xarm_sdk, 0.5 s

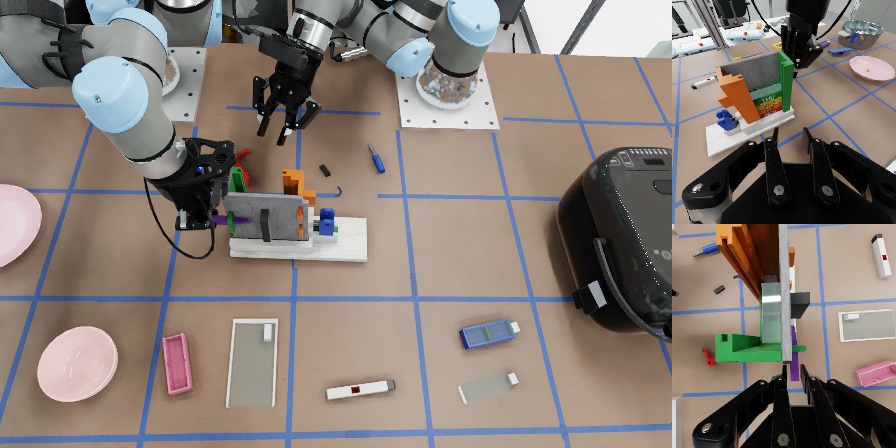R 448 -153 137, 1 18 -98, 100 -5 0, 24. L 283 -49 165, 63 -36 -69, -50 -87 0, 41. Camera 826 17 823, -47 7 -88, 2 100 7
right.set_servo_cartesian([448.2, -152.9, 136.7, -179.9, -10.1, 87.0])
right.set_gripper_position(229)
left.set_servo_cartesian([283.1, -49.4, 164.8, 179.6, -46.4, -29.6])
left.set_gripper_position(393)

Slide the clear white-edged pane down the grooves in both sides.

right.set_servo_cartesian([464.0, -150.4, 178.0, -183.1, -9.1, 107.2])
right.set_gripper_position(310)
left.set_servo_cartesian([283.2, -49.4, 165.0, 179.6, -46.4, -29.6])
left.set_gripper_position(399)
